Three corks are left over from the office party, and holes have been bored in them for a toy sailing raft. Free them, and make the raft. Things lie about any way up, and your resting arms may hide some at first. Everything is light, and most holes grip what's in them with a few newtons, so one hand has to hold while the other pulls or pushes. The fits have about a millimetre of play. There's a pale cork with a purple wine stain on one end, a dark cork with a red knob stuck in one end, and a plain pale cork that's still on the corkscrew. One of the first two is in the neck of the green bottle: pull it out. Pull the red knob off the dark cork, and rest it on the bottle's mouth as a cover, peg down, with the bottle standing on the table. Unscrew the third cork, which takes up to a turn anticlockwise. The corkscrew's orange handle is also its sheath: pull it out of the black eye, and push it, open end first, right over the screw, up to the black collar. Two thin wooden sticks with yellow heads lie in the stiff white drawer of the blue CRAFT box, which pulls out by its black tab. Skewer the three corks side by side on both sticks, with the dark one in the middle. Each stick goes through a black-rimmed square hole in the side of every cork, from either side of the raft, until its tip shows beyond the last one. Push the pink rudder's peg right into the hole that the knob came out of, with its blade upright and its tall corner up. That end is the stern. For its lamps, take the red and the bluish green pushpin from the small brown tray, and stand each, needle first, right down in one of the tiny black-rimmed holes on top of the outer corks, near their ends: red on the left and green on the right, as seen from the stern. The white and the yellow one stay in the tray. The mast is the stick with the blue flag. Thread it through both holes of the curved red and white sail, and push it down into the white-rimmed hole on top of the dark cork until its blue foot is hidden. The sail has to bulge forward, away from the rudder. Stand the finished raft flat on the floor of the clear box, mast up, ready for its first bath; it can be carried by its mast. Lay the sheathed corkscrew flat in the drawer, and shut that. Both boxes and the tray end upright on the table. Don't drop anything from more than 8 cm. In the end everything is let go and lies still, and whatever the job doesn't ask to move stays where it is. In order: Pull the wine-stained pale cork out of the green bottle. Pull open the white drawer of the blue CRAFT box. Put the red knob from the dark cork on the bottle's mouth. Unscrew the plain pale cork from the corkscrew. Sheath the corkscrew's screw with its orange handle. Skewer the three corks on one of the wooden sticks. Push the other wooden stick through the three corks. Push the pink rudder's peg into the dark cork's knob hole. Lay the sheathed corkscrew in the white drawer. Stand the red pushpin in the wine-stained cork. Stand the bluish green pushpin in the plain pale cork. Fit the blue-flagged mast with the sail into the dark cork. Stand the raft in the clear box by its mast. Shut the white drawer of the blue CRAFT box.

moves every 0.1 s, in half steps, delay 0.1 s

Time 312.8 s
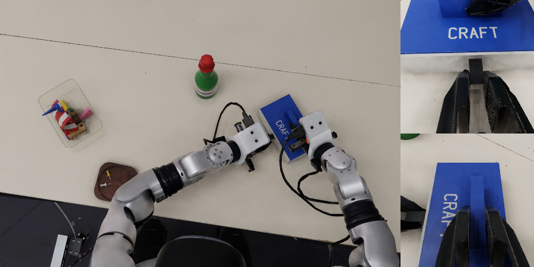C574 R556732321463558572588497548012e578687246 L543739313578551537543499410012e469705273

R500500500500498500524 L496502501502496502522
R509502505502504498519 L496498503502496500517
R532496511503512491500 L501488508
R539482504505512491500 L490478503
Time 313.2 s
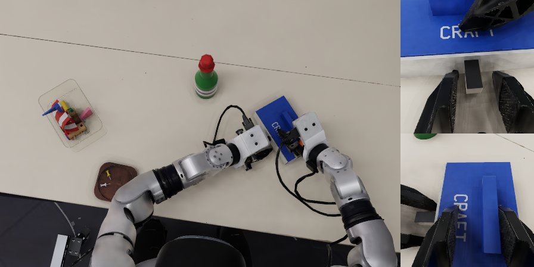C574 R551732320455558568584502553035e578687246 L543741311577553536543499410033e468705273

R544468496505512491500 L479466497
R543454490505512493500 L473456492
R543450490505512493500 L474452490
R544444481505512493508 L464442487503498495508
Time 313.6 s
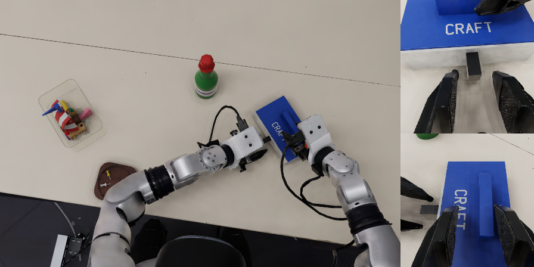C574 R554728317456559568584501553035e580684243 L539737310577553536543500410033e463705273

R547438475505512493508 L451432485503498495508
R546434471505510495512 L445424482503498495513
R544432471505510495508 L448420479503498493509
R537452488505510495500 L470442488503498493505
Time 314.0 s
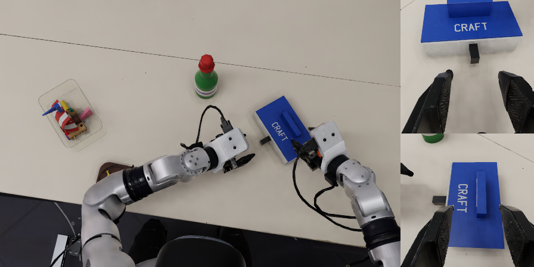C574 R558720310457560568585501553047e582676236 L529728306576554536543500410046e454703272

R529468504507510495500 L488466500503498493500
R524484513507510495500 L499484508
R528486514507512493500 L498488512
R532486513507512493500 L498486512504496497500
